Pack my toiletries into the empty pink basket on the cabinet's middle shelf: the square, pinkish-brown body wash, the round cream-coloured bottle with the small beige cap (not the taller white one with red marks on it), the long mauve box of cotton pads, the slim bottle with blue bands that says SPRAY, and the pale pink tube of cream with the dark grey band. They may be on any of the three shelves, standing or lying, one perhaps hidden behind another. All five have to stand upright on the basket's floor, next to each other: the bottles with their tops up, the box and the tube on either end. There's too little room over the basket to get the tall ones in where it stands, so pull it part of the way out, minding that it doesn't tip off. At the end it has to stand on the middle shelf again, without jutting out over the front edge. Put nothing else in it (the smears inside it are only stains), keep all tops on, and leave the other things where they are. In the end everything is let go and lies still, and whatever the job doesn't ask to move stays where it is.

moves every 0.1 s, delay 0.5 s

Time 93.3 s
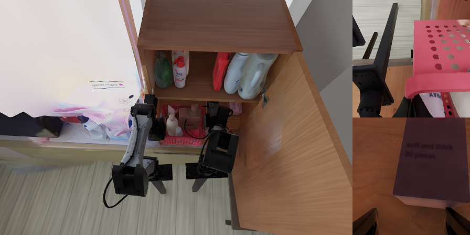C563 R546741379486568572599507512063 L486711332531595500504499600004

R511493508504505495494
R511494507504504495488
R510494506503504496488
R508495505503503497488
R506496504502502498488
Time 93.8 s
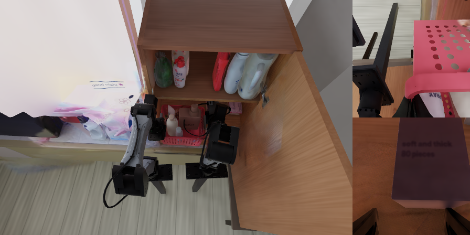C563 R546742383489568573599506509061 L486711332531595500504499600004

R504497503501501498488
R502499501501501499488
R501500500500500500488
R500501499500500500488
R500502498499500500488
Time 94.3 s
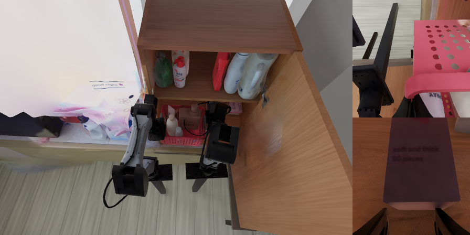C563 R548740384493566575600503506039 L486711332531595500504499600004

R499502498499500500489
R500502498499500500491
R500502498499500500494
R500502498499500500495
R499502498
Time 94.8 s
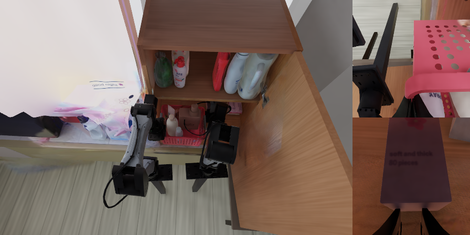C563 R549739385495565576600502506016 L486711332531595500504499600004

R499502498
R500502498
R499502498
R499495495
R499488492
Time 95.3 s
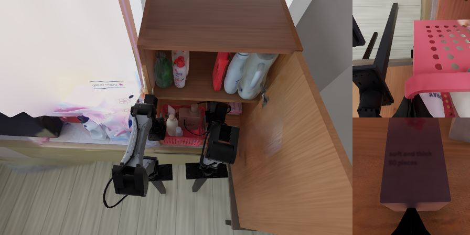C563 R549739385495565576600502506000 L486711332531595500504499600004

R502484482498500505500
R505482475497500509500
R504482466494501516500
R496481460493501521500
R490479462493503524500
R487478464493506525500
R487482468492510526500
R488483470491514526500
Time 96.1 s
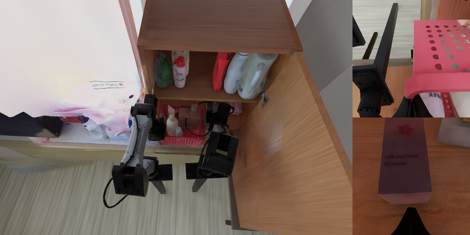C563 R553733380496564576600505500000 L486711332531595500504499600004

R489483473492516526500
R490482475492518525500
R489481477493518525500
R488480478494519525500
R488479478494520525500
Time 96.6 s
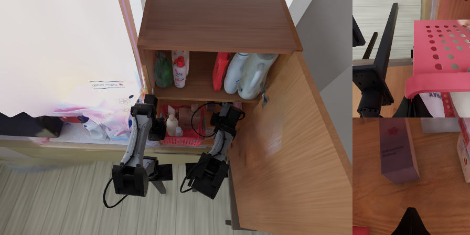C563 R554723369493566575596526487000 L486711332531595500504499600004

R488478477494520524500
R487476477494521524500
R486476476494521524500
R484475476494521524500
R482474475493521524500
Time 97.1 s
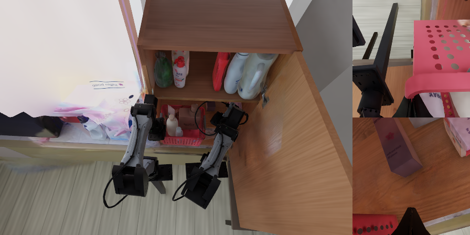C563 R553715363494568573582546465000 L486711332531595500504499600004

R480472475493520525500
R478471474493519525500
R477471473493519526500
R476471472493518526500
R475471471493517527500
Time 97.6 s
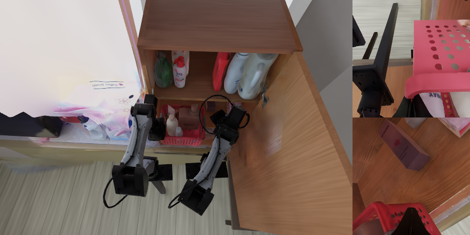C563 R550702358495568573557562447000 L486711332531595500504499600004

R475470470493517527500
R474472470492516527500
R473474471491515528500
R474478472489514528500
R476483474486513529500
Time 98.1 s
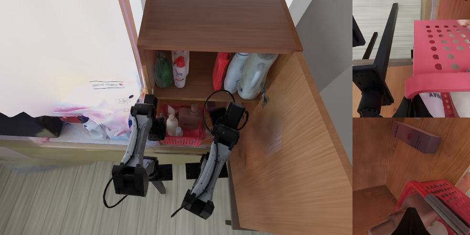C563 R543686352491567574527573437000 L486711332531595500504499600004

R484495480487510522500
R490504485489507515500
R492509489491503509500
R493507491494501506500
R494505492495500504500
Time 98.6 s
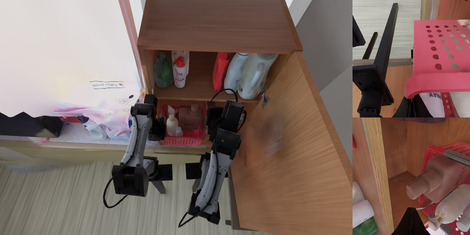C563 R535671344483565574495575434000 L486711332531595500504499600004

R495505493496500503500
R496504494497499502500
R497502496
R499501498
hold
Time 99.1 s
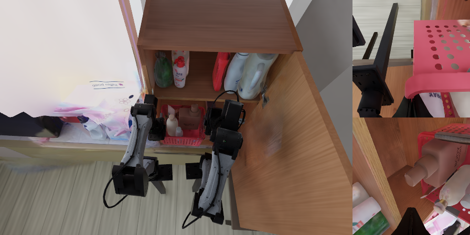C563 R533671342481568571483569429000 L486711332531595500504499600004

hold
hold
hold
hold
hold
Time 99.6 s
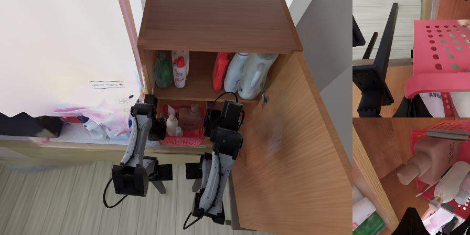C563 R532673340479570568482566427000 L486711332531595500504499600004

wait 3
R505511507501497495540
R511523513502494489540
R514528516502493487530
R517532519504491484506
R519530522506489482500
R518527521506490483500
R519527523507488482500
R520528524508487481500
R519526522507489483500
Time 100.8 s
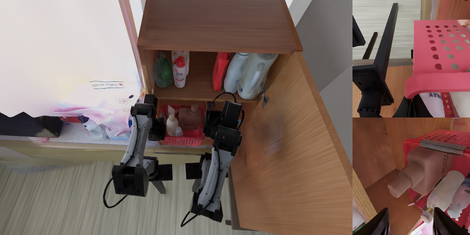C563 R535681343481573565492565425045 L486711332531595500504499600004

R518526522508488482500
R520527524509486480500
R518524521507489483500
R519524522508487482500
R520525525508486480500
